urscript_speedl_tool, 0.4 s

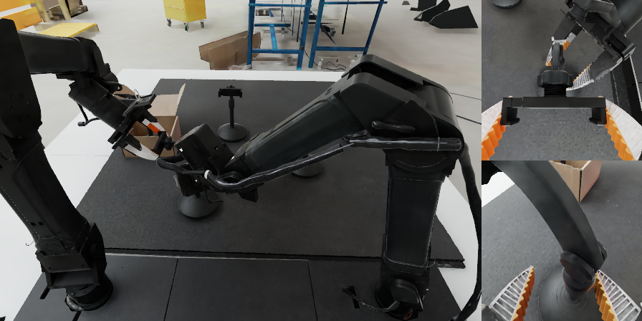R -125 441 466, -48 58 65, 83 7 55, 52. L -192 360 480, 70 71 -5, -7 0 -100, 73. Camera 561, 0 65 76, 100 0 0

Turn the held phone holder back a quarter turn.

speedl(in_tool([0.001, 0.000, 0.000, 0.01, -0.01, 0.00]), a=5) # right
rq_move(110) # right
speedl(in_tool([0.000, 0.000, 0.000, 0.00, 0.00, 0.00]), a=5) # left
rq_move(92) # left
